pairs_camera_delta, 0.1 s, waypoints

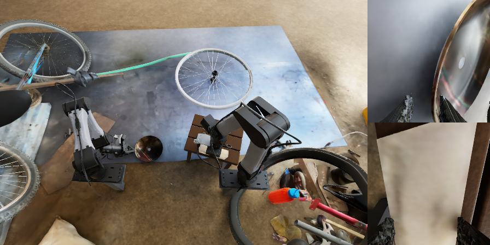R 148 141 973, -2 47 88, 29 -84 46, 54. L -324 178 1205, 71 19 68, 67 -47 -57, 26. Camera 1179, 2 -47 -88

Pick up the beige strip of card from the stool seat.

R: position x=+2 y=+2 z=+0 rotation rx=-0.5 ry=-0.3 rz=-0.2 grip=-10 | L: position x=+0 y=+0 z=+0 rotation rx=-0.3 ry=+0.5 rz=+0.4 grip=-1
